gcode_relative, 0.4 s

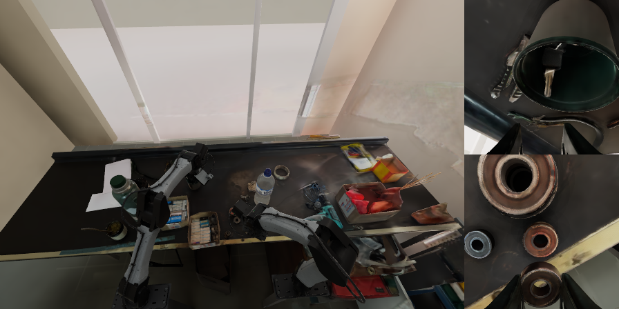R 204 -161 62, 17 -11 -98, -51 -86 1, 26. L 521 145 112, 43 25 -87, -78 59 -22, 29. Camera -91 -37 907, 67 -4 -74, -7 -100 0

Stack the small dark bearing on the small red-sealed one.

T1 G91 G1 X8.0 Y-3.2 Z-9.7 A0.1 B-0.1 C-0.1 S14.6
T2 G91 G1 X0.0 Y0.0 Z0.0 A0.0 B0.0 C0.0 S29.8
